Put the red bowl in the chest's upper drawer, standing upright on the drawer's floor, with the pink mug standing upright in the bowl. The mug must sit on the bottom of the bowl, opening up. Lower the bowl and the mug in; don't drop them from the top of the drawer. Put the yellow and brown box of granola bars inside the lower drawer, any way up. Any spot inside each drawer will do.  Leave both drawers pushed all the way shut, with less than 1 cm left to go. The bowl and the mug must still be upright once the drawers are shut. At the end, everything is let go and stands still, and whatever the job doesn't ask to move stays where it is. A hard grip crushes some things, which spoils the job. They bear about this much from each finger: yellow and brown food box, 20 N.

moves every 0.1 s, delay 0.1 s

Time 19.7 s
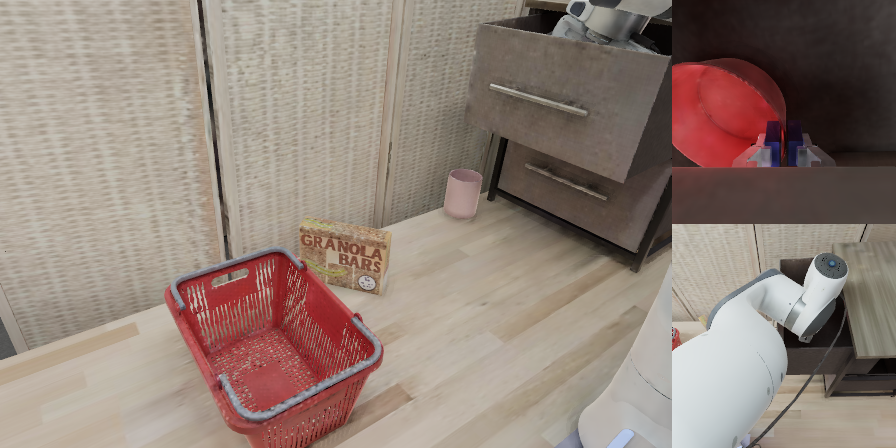C532 R608563462482596519469476592004e621474339

R501509502
R501506502
R501506502
R501505501
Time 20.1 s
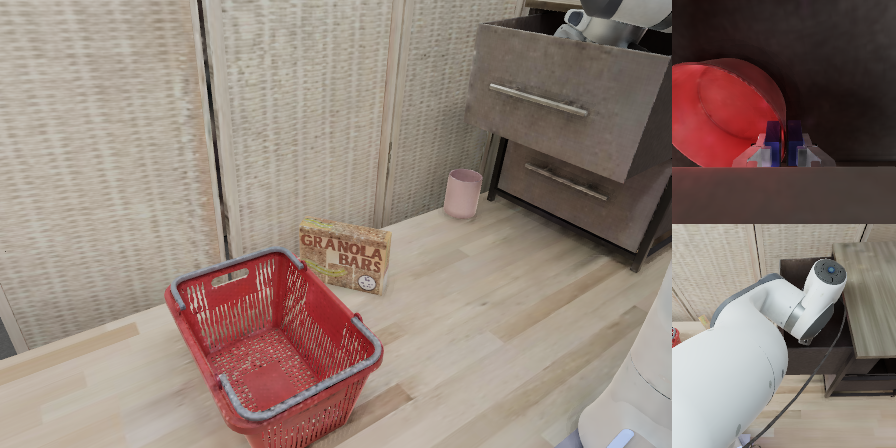C532 R608566463482596519469476592004e620474341

R500505501
R501504502
R501503502500500500521
R501502502500500500521
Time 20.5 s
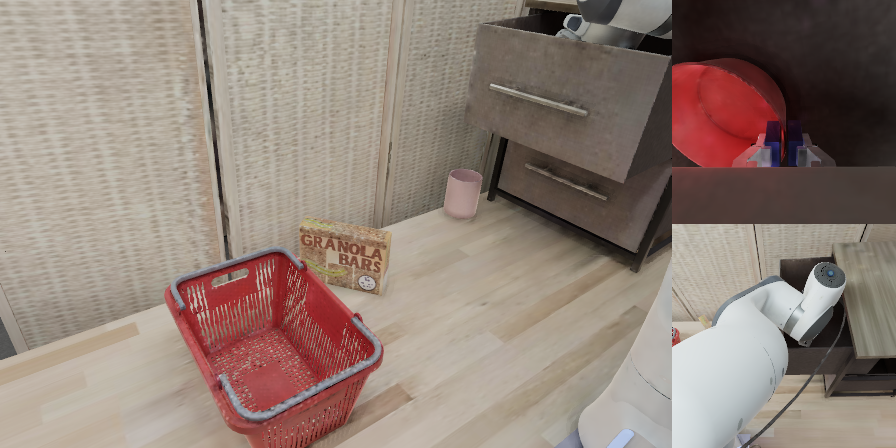C532 R608568463482596519469476592009e620473342

R500500501500500500514
hold
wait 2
R502492499
R502484498
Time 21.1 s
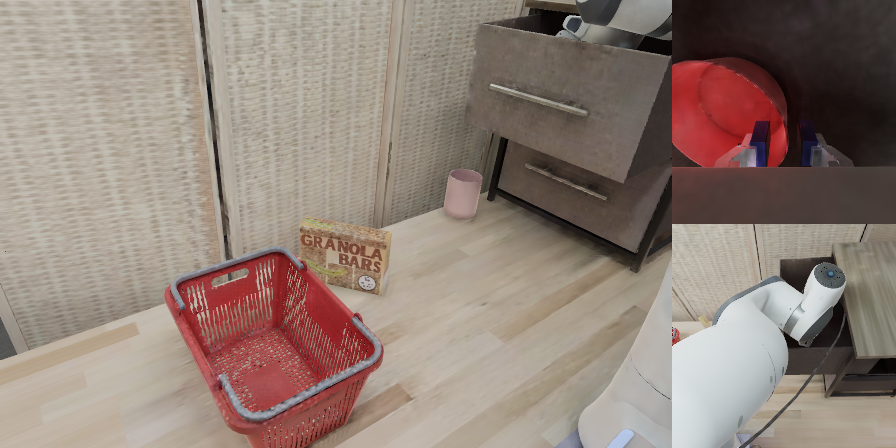C532 R608567463482596519469476592023e620474341

R502470495
R502462493
R500450496
R497444499
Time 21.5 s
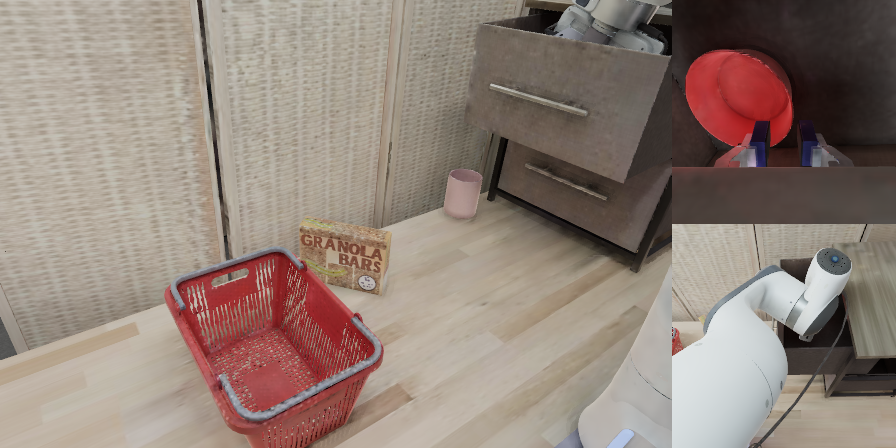C532 R608553462481596520469475592023e623474336

R492440501
R491442500
R484448497498499499500
R478452496497498499500
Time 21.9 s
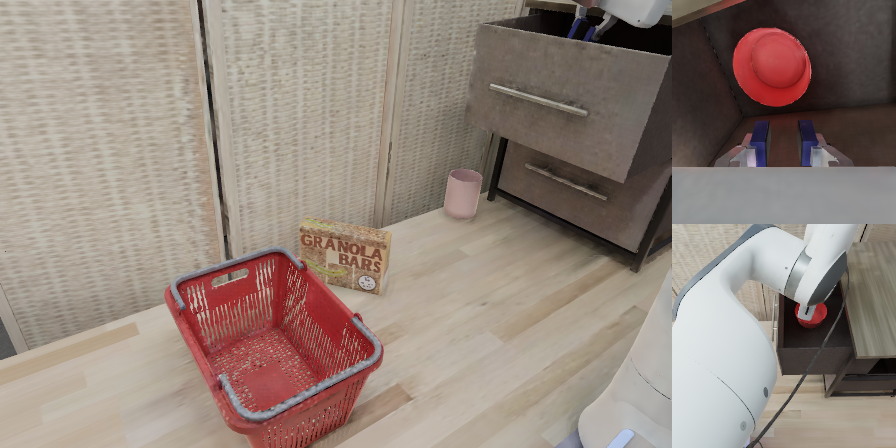C532 R604529462482597519468476592023e623474333

R470468495497498499513
R470480496497498498513
R469493494497498498506
R467492494497498498500
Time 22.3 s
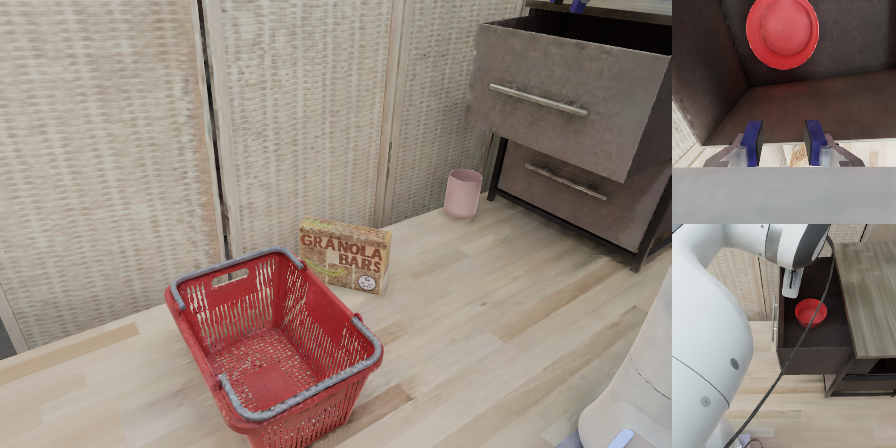C532 R591519460483598514464480591035e621474334

R467495494498498497500
R467499495498498496500
R468508496499499495500
R470513496500499494500
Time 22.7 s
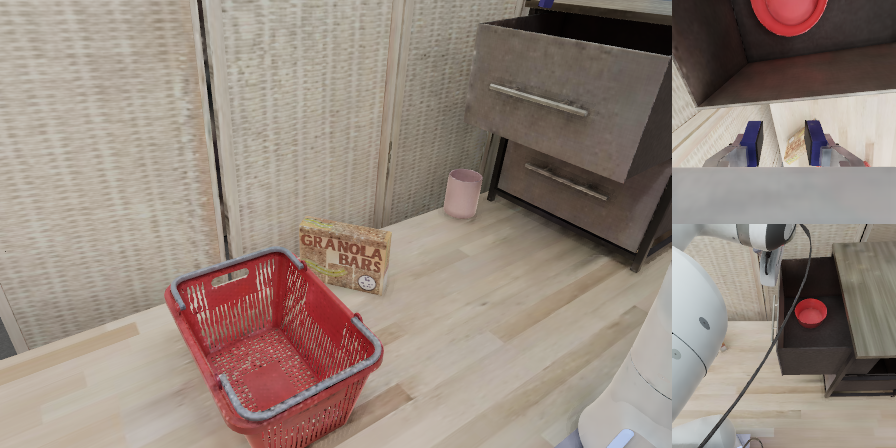C532 R576519458488599511460485590035e617472336

R476521498503499492500
R480525499504500492500
R485530500504500492500
R488532501504500492500
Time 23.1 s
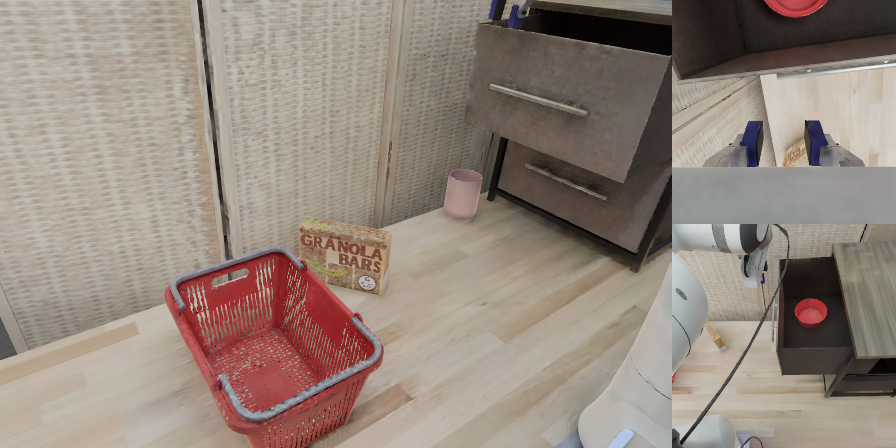C532 R567529457499599515457486589035e613471338

R490533502505501491500
R490533502506501491500
R491532502506500491500
R492532502505500492500
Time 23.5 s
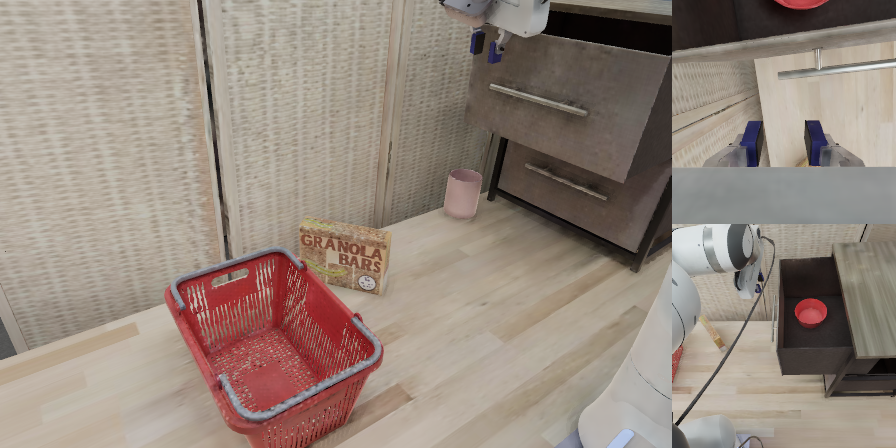C532 R562543457511597522455485588035e608471340

R491533502505501492500
R490533503506501491500
R492533504506500491500
R494533505505500491500
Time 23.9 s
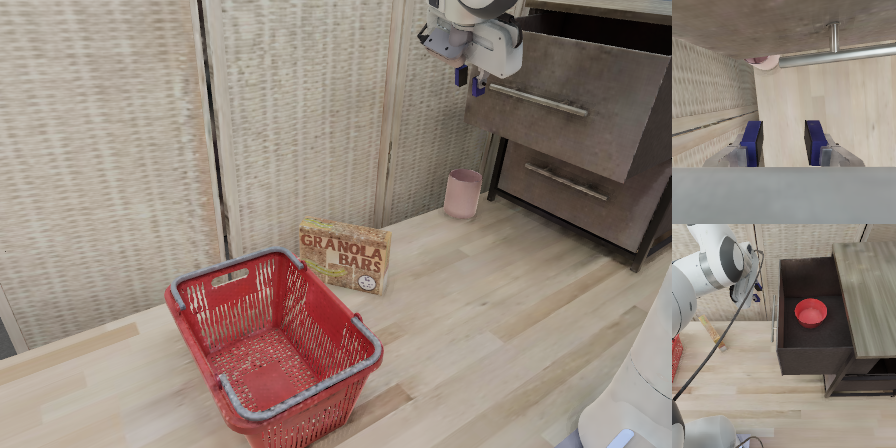C532 R558558458523593529453485587035e601470344

R498533508505500491500
R499533509505500490500
R503532511504500490500
R506530513504500491500
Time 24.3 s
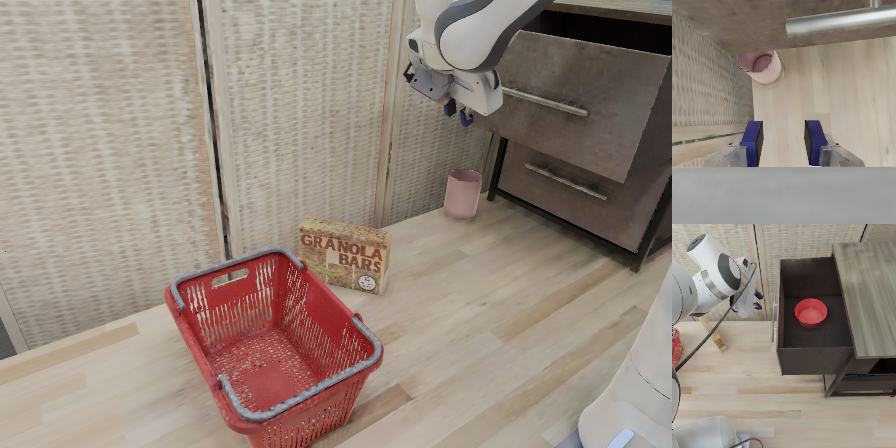C532 R557572461536587534451487586035e592471351

R510528517504500491500
R512528517503499491500
R514527519502499491500
R515525520503499491500
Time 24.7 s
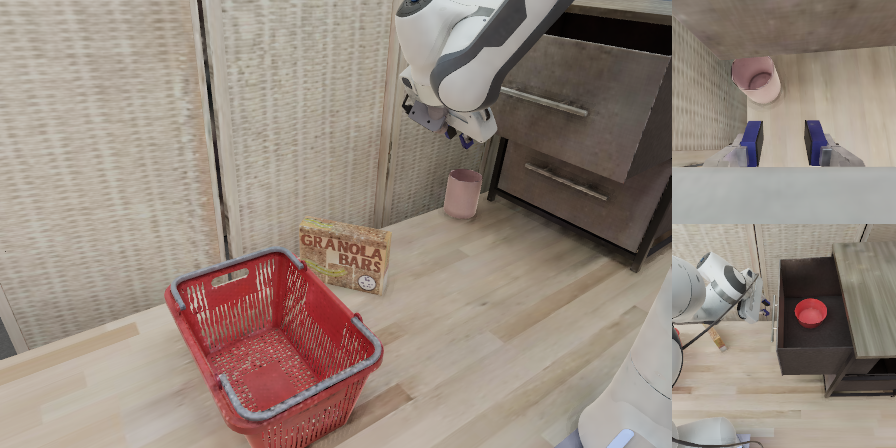C532 R562584467546581537448491585035e582475360

R517524520503499491500
R516525519502499492500
R516525520502500492500
R516524521503500491500
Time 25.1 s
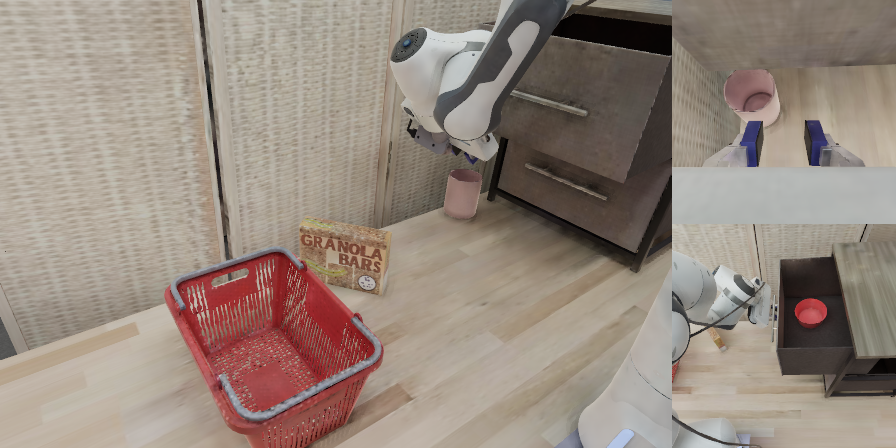C532 R569595475555573539447495584035e574480369

R515523519502499492500
R513520516502499493500
R511514513502499495500
R508510511502499497500
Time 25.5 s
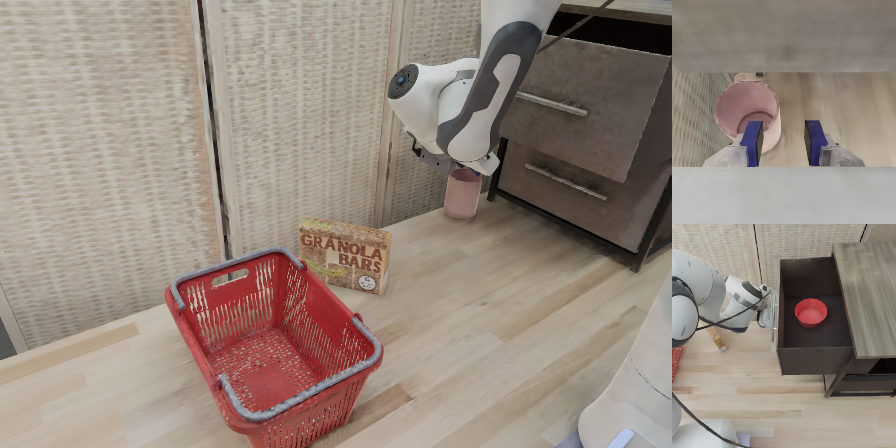C532 R575604481563566542445499584035e567487377

R507508509501500498500
R508507509
R506507507
R504505506
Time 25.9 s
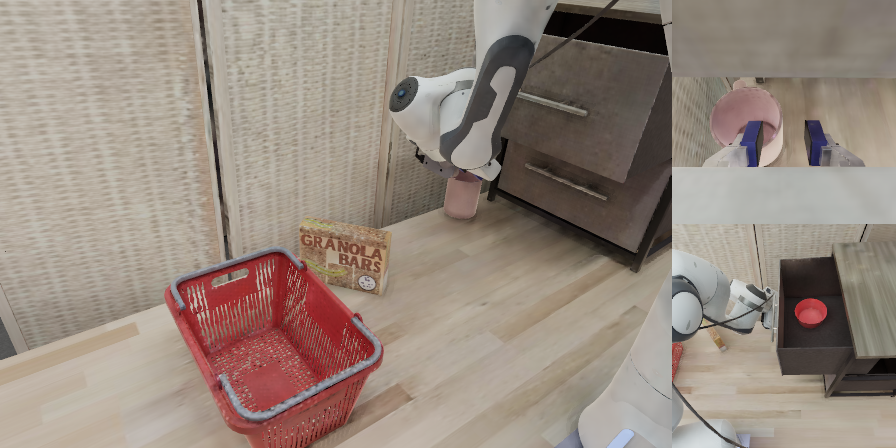C532 R577608483564565542445500584035e565490380

R505503506501500499500
R505503506
R503503504
R502502504
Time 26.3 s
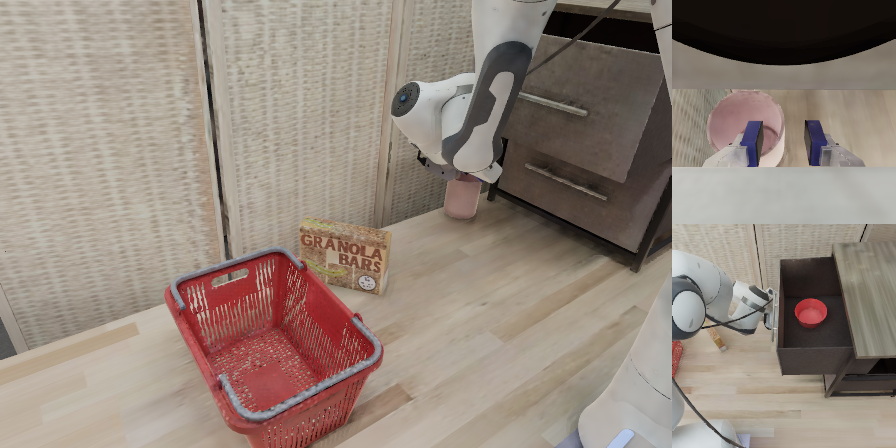C532 R579609485564564542445500584035e564492382

R503502504
R503502503
R501501502
R500499501
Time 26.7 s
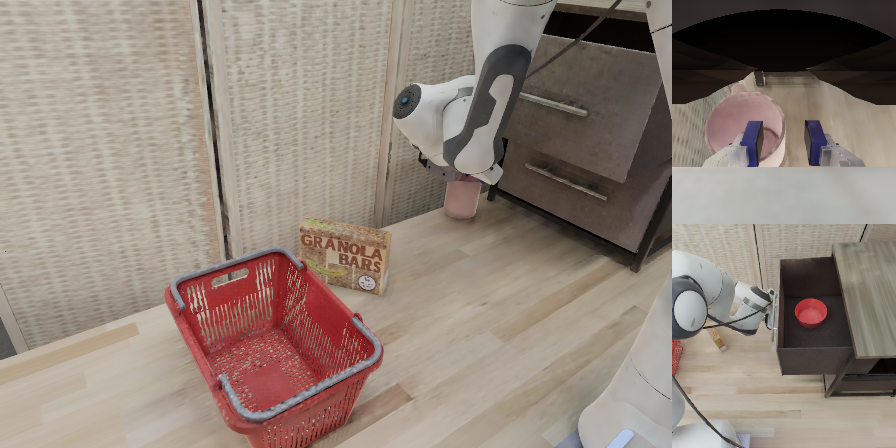C532 R580610486564564542445500584035e564492383

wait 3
R502501502
R503504502
R503506503
R503507503
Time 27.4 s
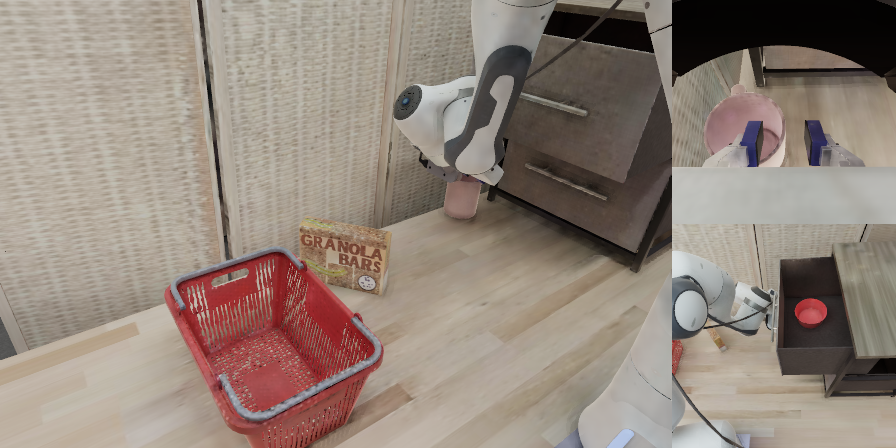C532 R580611486564564542445500584035e564493383

R503506503
R503505503
R503505503
R503506504
